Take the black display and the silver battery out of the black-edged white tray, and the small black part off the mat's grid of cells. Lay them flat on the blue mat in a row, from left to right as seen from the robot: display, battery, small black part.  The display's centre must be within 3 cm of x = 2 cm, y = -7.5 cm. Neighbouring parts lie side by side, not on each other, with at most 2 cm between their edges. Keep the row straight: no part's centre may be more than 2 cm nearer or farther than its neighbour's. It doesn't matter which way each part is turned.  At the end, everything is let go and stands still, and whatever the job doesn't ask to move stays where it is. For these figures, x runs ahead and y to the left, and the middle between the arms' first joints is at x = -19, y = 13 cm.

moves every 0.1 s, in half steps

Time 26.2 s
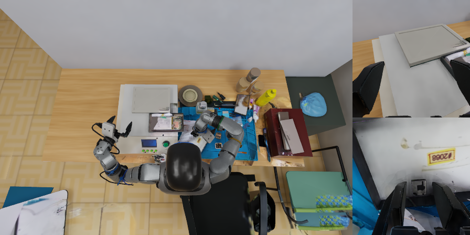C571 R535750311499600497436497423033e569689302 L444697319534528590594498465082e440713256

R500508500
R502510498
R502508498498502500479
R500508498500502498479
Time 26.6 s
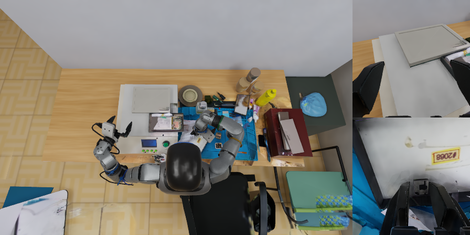C571 R536751313500600499436499423021e569688302 L444697319534528590594498465082e440713256

R497508493496502501488
R496508489496500501494
R496508491496500501494
R496508489496500501494
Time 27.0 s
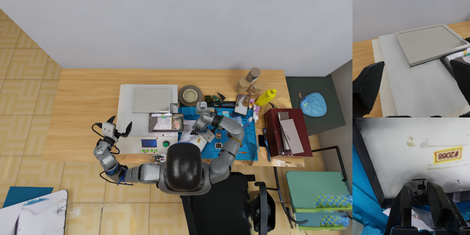C571 R536751313500600499436499423018e568688302 L444697319534528590594498465082e440713256

R494502491496500501504
R491496492
R490486492
R493478494
R498468500
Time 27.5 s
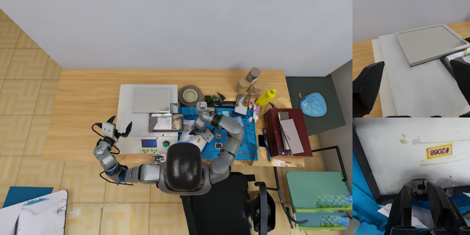C571 R534748312498600498435497424018e568686302 L444697319534528590594498465082e440713256

R500466498
R503476497
R501490494
R501496496
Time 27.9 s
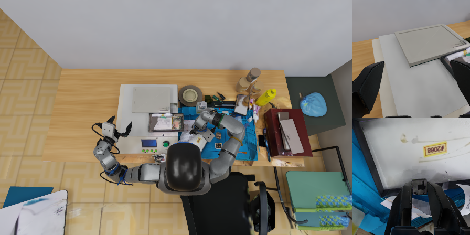C571 R534745312498600497435497424018e568684302 L444697319534528590594498465082e440713256

hold
hold
hold
hold
